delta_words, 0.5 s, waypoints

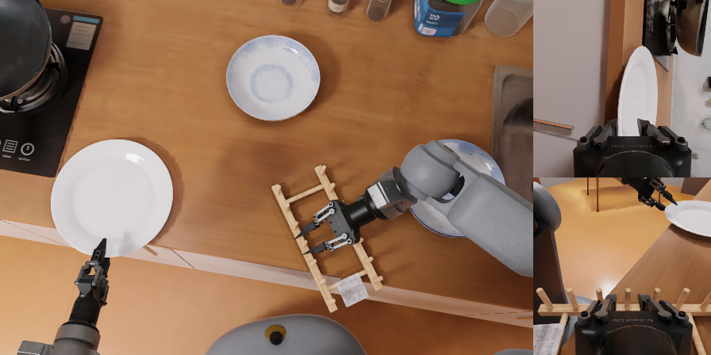R 73 1017 157, -72 62 -33, -41 0 91, 32. L -327 1030 153, 4 43 90, 2 -90 43, 30. Camera 1058, 0 96 28, 100 0 0

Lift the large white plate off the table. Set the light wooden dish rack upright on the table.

R left 3 down 3 near 2 cw 1 close 32 L down 1 away 3 tipleft 1 close 30
